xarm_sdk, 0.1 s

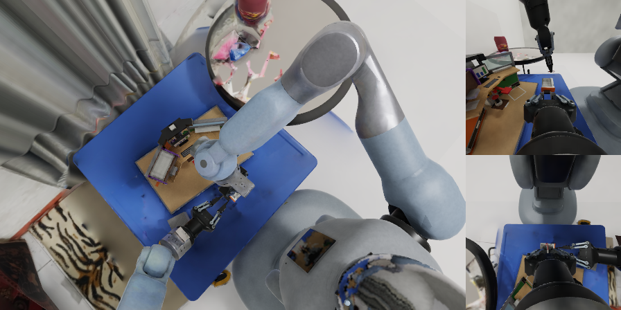R 296 -15 183, -26 -2 -96, -3 100 -1, 7. L 312 37 120, -5 -87 -49, -100 5 0, 21. Camera 267 52 1304, 10 -11 -99, -73 -69 0
right.set_servo_cartesian([295.8, -14.6, 182.5, -179.5, -15.3, -178.6])
right.set_gripper_position(55)
left.set_servo_cartesian([311.6, 37.2, 119.6, 179.6, -60.4, -92.6])
left.set_gripper_position(176)

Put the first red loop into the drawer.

right.set_servo_cartesian([304.7, -11.1, 173.4, -179.5, -15.4, -181.7])
right.set_gripper_position(0)
left.set_servo_cartesian([311.7, 37.4, 119.6, 179.6, -60.4, -92.6])
left.set_gripper_position(0)
